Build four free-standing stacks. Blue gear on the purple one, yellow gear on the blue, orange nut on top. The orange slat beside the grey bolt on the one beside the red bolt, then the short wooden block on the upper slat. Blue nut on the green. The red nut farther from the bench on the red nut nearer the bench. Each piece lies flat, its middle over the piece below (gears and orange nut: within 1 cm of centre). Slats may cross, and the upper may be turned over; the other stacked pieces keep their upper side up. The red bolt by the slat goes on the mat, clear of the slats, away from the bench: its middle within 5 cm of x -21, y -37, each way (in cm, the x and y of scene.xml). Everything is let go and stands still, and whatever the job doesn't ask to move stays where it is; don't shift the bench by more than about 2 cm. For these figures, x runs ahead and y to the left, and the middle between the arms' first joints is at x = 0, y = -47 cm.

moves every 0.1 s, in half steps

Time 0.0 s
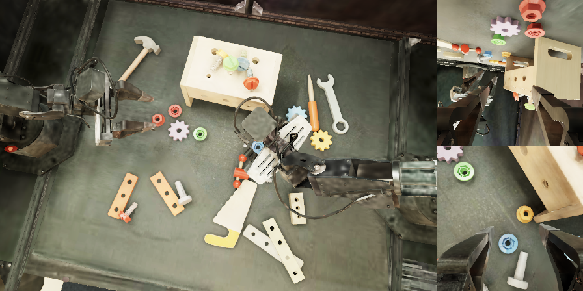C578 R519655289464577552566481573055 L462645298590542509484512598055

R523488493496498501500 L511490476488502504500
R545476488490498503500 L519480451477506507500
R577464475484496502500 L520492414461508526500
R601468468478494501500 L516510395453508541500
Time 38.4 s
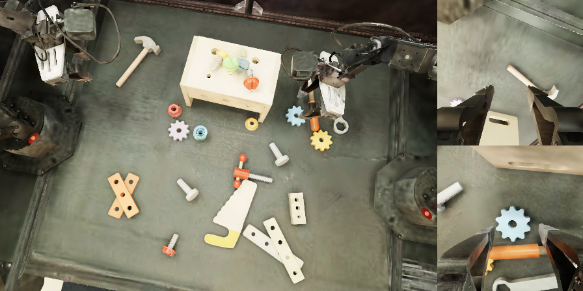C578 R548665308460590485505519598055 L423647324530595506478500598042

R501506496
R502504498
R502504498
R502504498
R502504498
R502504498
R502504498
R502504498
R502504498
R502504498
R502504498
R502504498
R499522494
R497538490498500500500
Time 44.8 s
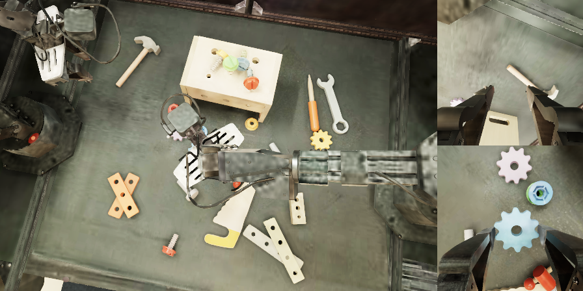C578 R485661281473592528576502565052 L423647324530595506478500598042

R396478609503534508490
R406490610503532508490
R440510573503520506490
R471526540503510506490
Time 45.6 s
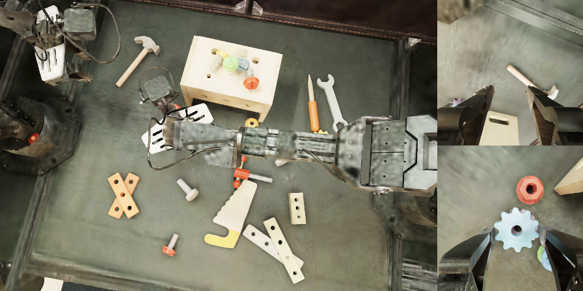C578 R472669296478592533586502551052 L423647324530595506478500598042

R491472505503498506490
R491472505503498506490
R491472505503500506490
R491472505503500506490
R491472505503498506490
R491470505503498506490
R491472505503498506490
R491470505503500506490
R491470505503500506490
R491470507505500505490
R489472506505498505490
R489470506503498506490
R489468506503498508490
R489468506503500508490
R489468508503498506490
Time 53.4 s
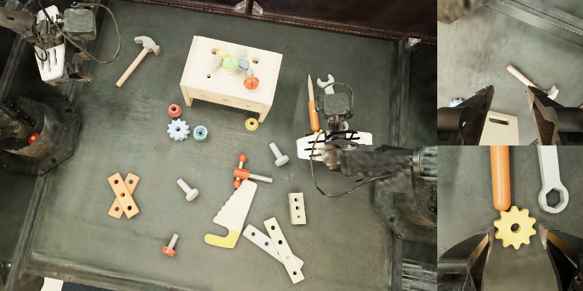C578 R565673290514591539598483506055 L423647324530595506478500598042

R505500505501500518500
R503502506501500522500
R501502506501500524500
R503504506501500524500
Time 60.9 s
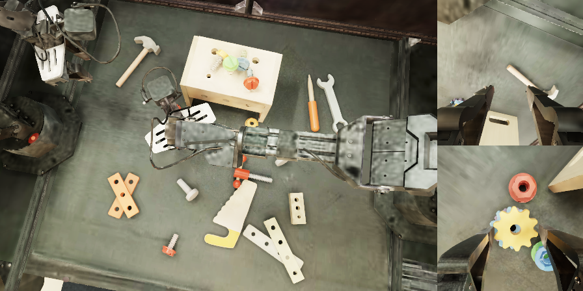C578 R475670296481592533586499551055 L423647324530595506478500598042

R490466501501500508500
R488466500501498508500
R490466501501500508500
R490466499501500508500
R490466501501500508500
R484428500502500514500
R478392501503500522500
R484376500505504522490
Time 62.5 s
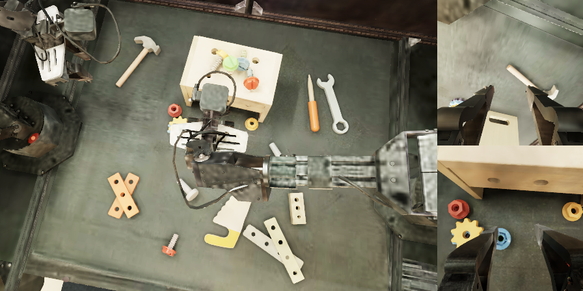C578 R496658296506578562599504486045 L423647324530595506478500598042

R578498495527566494500
R579498499525566490500
R581500505523566489500
R559512502517550492500
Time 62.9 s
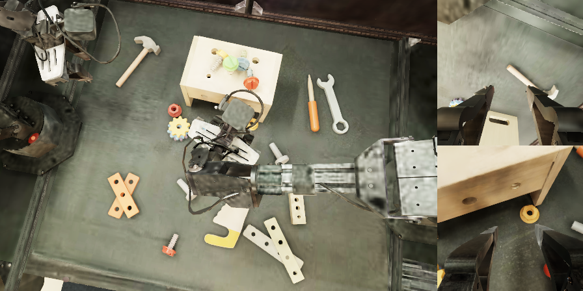C578 R512661296537567564586502448045 L423647324530595506478500598042

R535524503509532493500
R513516504504514497500
R503502504502506502500
R500496498502502502500
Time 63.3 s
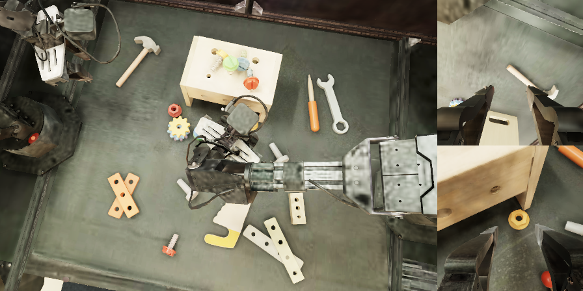C578 R515664297545565562580502440045 L423647324530595506478500598042

R503498495502500498500
R503498495
R501498496
R499494496
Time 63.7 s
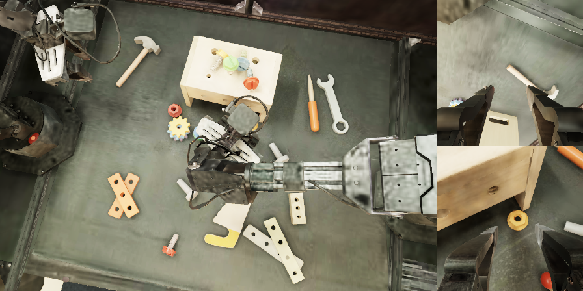C578 R516665297546564562580501440045 L423647324530595506478500598042

R499494496
R499494496
R499494496
R499496496
R497494496
R497494496
R497494496
R497492496
R497494496
R495494497
R496496499
R496494499
R498496498
R505504509
R515516522500500502500
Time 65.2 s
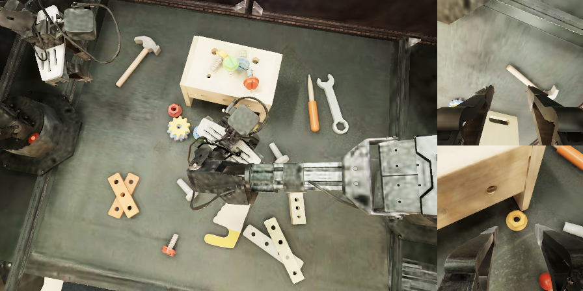C578 R516666297545564562581500441045 L423647324530595506478500598042

R520526528
R523530531
R518524526
R513520518
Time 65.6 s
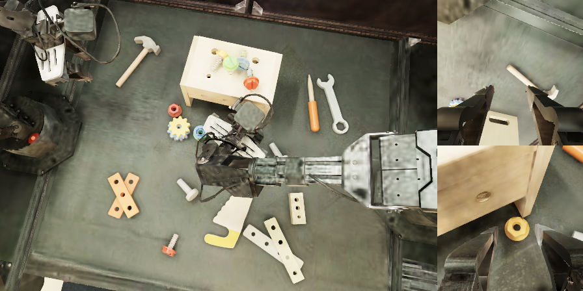C578 R519671300545564562580501441045 L423647324530595506478500598042

R508512511
R503506506
R503504504
R502502502
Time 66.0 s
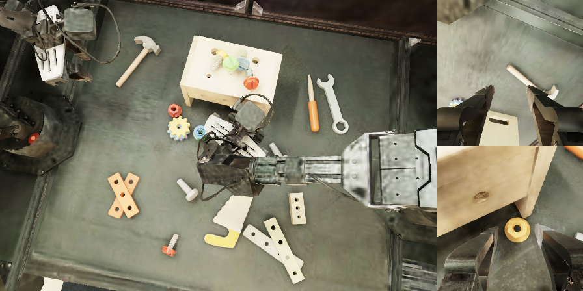C578 R520672301545564562580501441045 L423647324530595506478500598042

R503502504
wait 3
R503500504
R503500504
hold
R503500504
R503500504
hold
hold
R502504502
R504506501
R504508501
R504508501
R504506501
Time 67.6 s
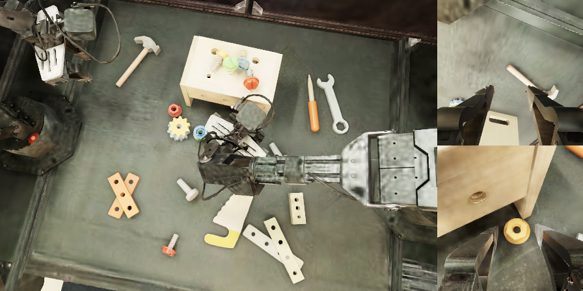C578 R520673301545564562580502440045 L423647324530595506478500598042

R502504502
R500500500
R498494500
R498496500
R498496500
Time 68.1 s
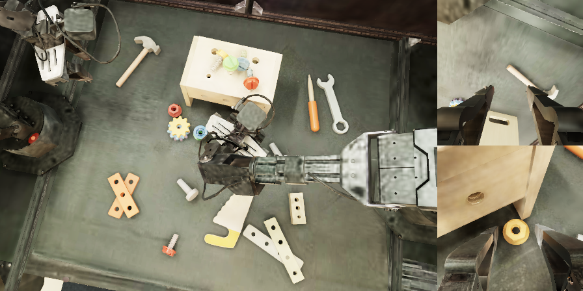C578 R520673301545564562580501440045 L423647324530595506478500598042

hold
hold
R496496501
R498496500
hold
hold
R496496501
hold
R496496501
R496498501
R496498501
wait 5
R500500500500500498460
R500500498500500498460
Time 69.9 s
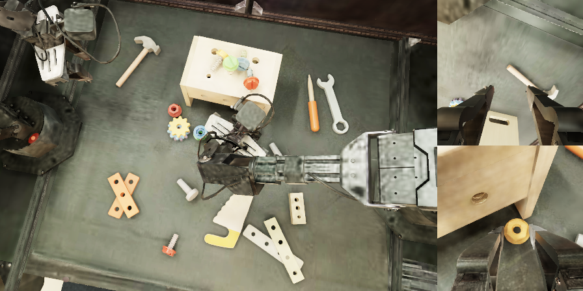C578 R520672301545564562580501440029 L423647324530595506478500598042

R500498500500500500471
R502502500500500500474
R502502500500500500474
R502502500500500498474
R486470484500500502490
R465438468501500508490
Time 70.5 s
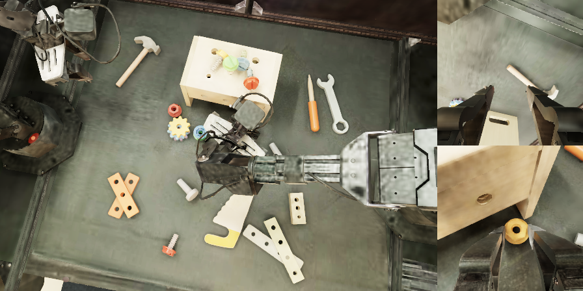C578 R519670301545564562580501440027 L423647324530595506478500598042

R440424464501484508490
R424422462501468508490
R399426472503446506490
R378430483505430505490
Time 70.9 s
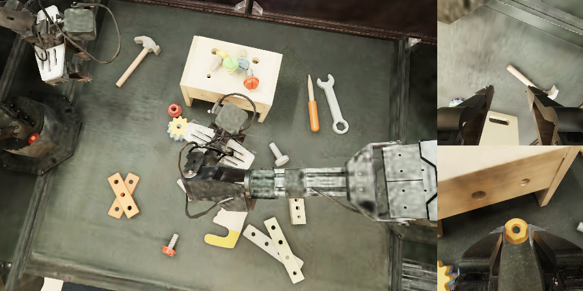C578 R505659297530565570591502460027 L423647324530595506478500598042

R363438491507422507490
R358446496507420509490
R363470505505422505490
R367492515505422503490
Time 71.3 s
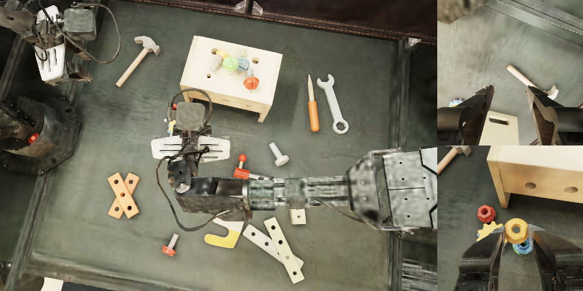C578 R482654296492563577600503508027 L423647324530595506478500598042

R409526513504446501490
R449554511502468500490
R480544503502486498490
R493524495502492498490
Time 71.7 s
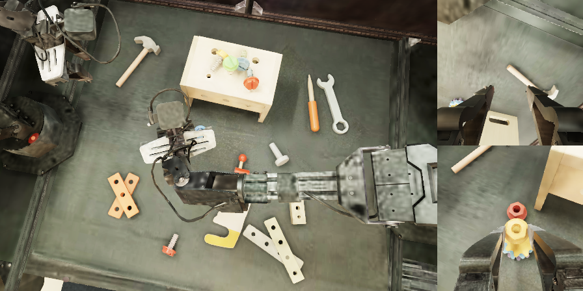C578 R472659298477562575596504527027 L423647324530595506478500598042

R499510494
R501508494
R499506494
R501508494
R501506494
R501508494
R501506494
R501506494
R501506494
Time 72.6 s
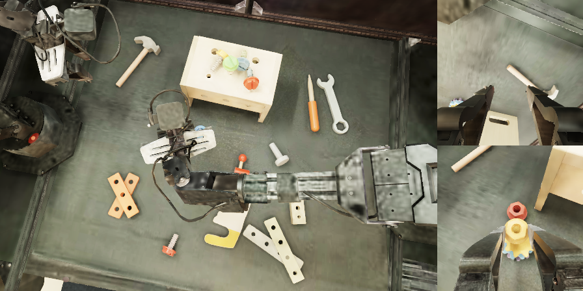C578 R472660298477562575596503527027 L423647324530595506478500598042

R501506494
R499504492
R499502492
R499502494
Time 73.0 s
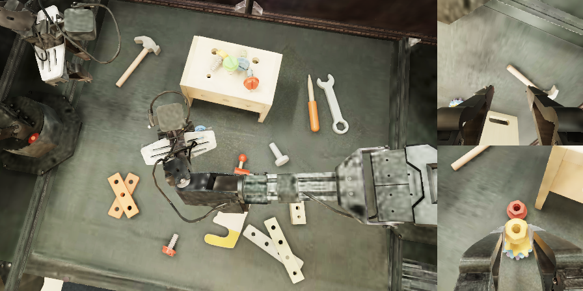C578 R472660298477562575596503528027 L423647324530595506478500598042

hold
hold
hold
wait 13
R502510500500500498490
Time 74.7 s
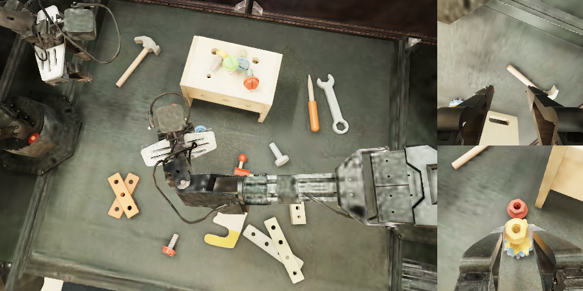C578 R472661297476562575596503528027 L423647324530595506478500598042

R502520500499500496490
R504528499499500494490
R504528501499500494490
R504522501
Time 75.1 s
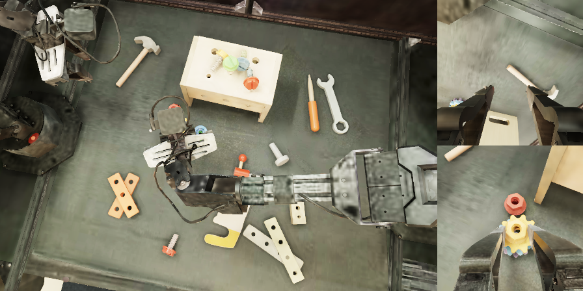C578 R473665297478563575596500528027 L423647324530595506478500598042

R504518501
R500502500
R500494502
R500494500500500500517
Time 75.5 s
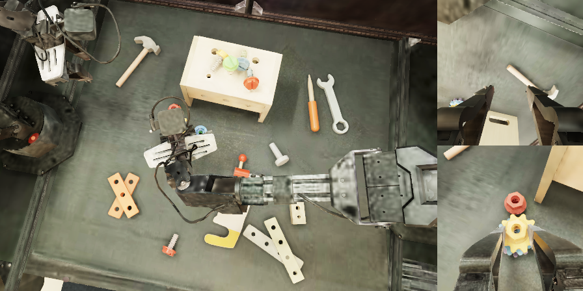C578 R473665297478563575596500528028 L423647324530595506478500598042

R498494502500502500517
R498496502498500500513
R498496502
R498494502
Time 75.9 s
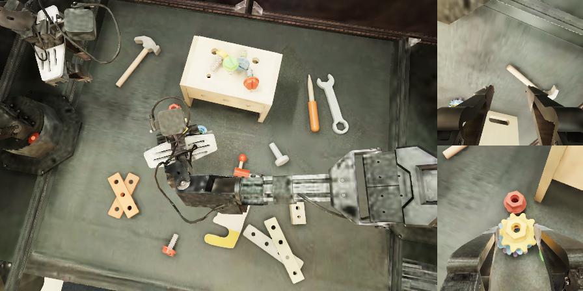C578 R473666297478563574596500528042 L423647324530595506478500598042

R499494504
R501494504
R501492504
R501494504
R501494504
R498492502
R502454498501500504500
R501414494501500506500
R538412466497504505500
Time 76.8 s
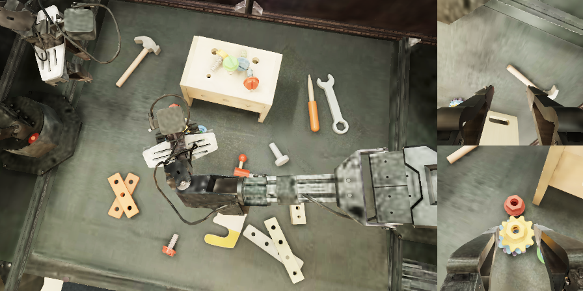C578 R474660296478563574596500528042 L423647324530595506478500598042

R575428441492506503500
R600460423490508501500
R610482418488508502500
R616494419488510500500
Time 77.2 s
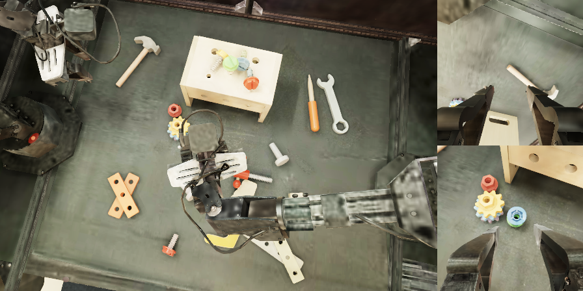C578 R491655283481567571597502523042 L423647324530595506478500598042

R618496423488510500500
R618498423490510497500
R616500423490510497500
R620504421490510497500
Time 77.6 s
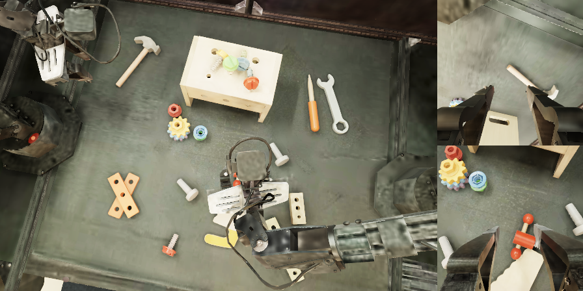C578 R511655269486572568598503517042 L423647324530595506478500598042

R620506423488510498500
R620508423488510498500
R620508423489510495500
R619512425489510495500
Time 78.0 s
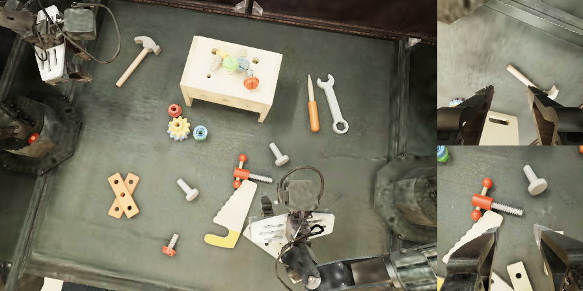C578 R532655254489577563599505511042 L423647324530595506478500598042

R619516427489510495500
R582540454495506495500
R548564479501504492500
R522554501503504492500
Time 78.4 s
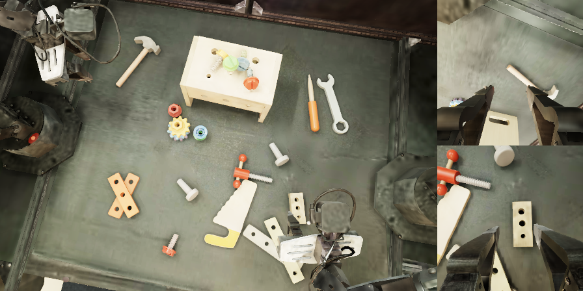C578 R544661246492579560600504508042 L423647324530595506478500598042

R513530506503502492500
R511514507501502494500
R509512507
R509510507501502496500
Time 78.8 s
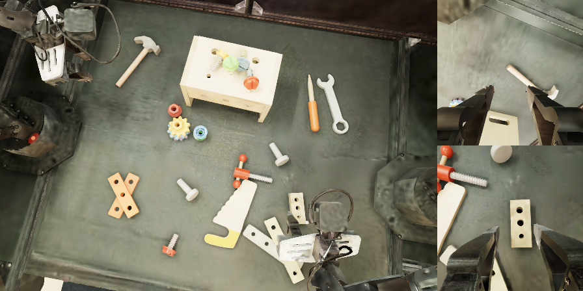C578 R544663246493580560600504508042 L423647324530595506478500598042

R509510507
R509510507503502494500
R509508507503502495500
R509508507503502495500
R507508507
R507508507501502496500
R507508507501502496500
R507508507501502496500
R507508507503502495500
R509508507503502494500
R507508507503502495500
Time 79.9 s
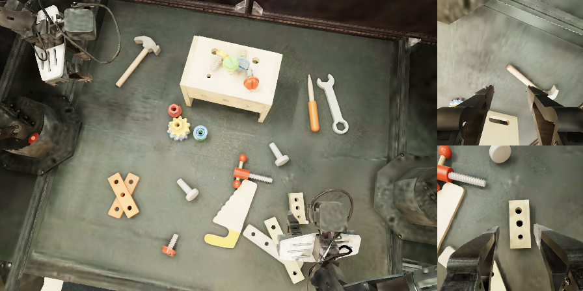C578 R544663246493579561600503507042 L423647324530595506478500598042

R507506505
R505506505
R505506505
R507514505
R509528505501502494500
R509534505501502492500
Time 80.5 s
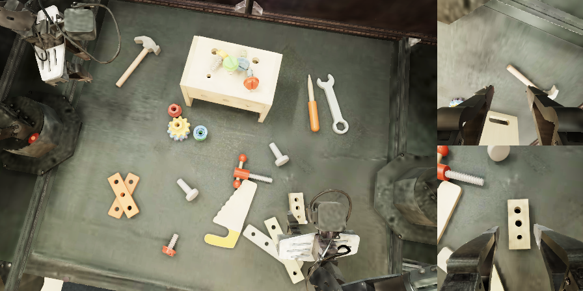C578 R545665246494579561600502507042 L423647324530595506478500598042

R509524505
R509514507
R507508507
R507508507
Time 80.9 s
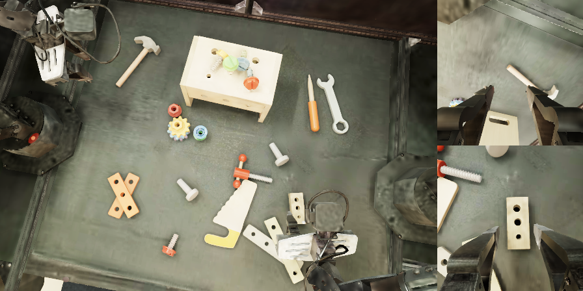C578 R545667246495579561600500508042 L423647324530595506478500598042

R507508507
R505506505
R503502504
hold
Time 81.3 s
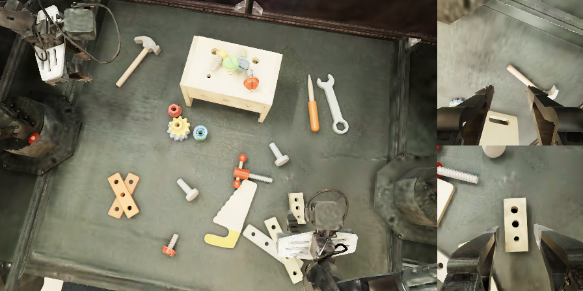C578 R546668247496579561600499507042 L423647324530595506478500598042

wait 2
R500516502
R499530504
R498534502
R498530502
